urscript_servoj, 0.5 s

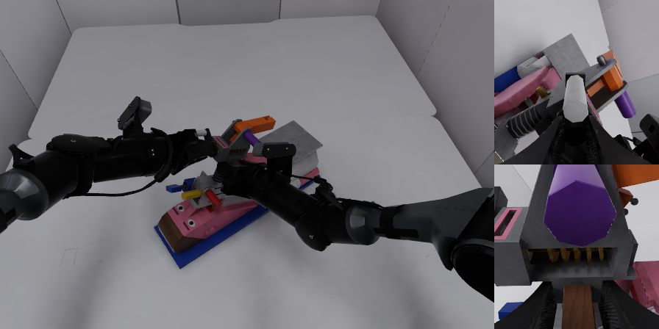R joints 35 116 -60 0 -39 28, 426 36 178, 75 62 -22, 46 -74 -49, 30. L joints -13 95 -66 -77 39 40, 412 81 243, 48 -74 -48, -20 -62 76, 15. Camera 7 37 688, 63 -5 -77, -8 -100 0
servoj([0.6171, 2.0179, -1.0437, 0.0079, -0.6748, 0.4803]) # right
rq_move(179) # right
servoj([-0.2351, 1.6567, -1.1497, -1.3465, 0.6785, 0.6900]) # left
rq_move(217) # left

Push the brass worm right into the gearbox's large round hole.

servoj([0.6165, 2.0179, -1.0437, 0.0081, -0.6752, 0.4785]) # right
rq_move(255) # right
servoj([-0.2395, 1.6616, -1.1493, -1.3599, 0.6725, 0.7036]) # left
rq_move(255) # left
